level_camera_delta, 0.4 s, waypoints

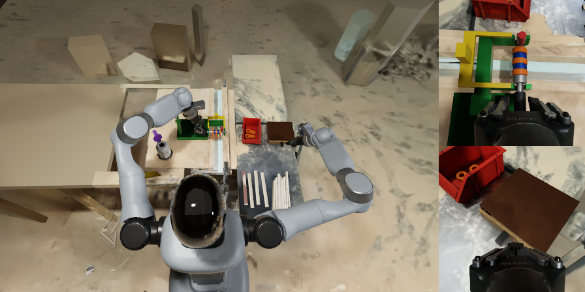R 415 1191 724, -33 85 41, 79 1 62, 0. L -65 1137 755, 35 94 -4, 3 -5 -100, 35. Camera 1215, 1 86 51, 100 -2 0

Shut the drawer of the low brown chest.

R501499503501500499500 L499494499500500500501
